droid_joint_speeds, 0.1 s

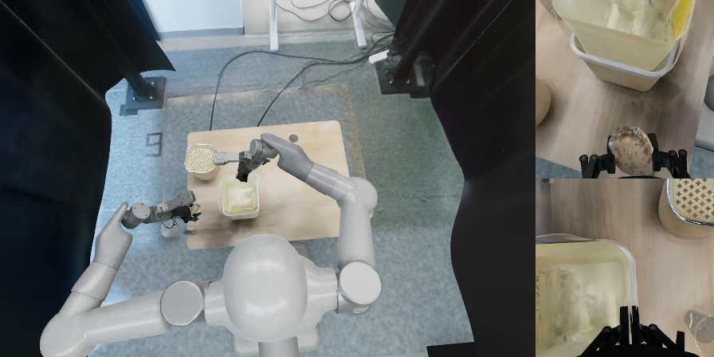R joints 71 14 -76 -74 23 52 60, 438 105 212, -5 45 -89, 100 2 -5, 2. L joints -90 95 110 -114 -41 18 -51, 311 283 210, 20 -55 -81, -93 -36 1, 32. Camera 79 -2 1292, 30 -1 -95, -7 -100 -1

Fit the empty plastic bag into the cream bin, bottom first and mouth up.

[-0.12, -0.01, -0.03, 0.05, -0.03, -0.09, -0.08, 1.00, 0.00, 0.00, 0.00, 0.00, 0.00, 0.00, 0.00, 1.00]
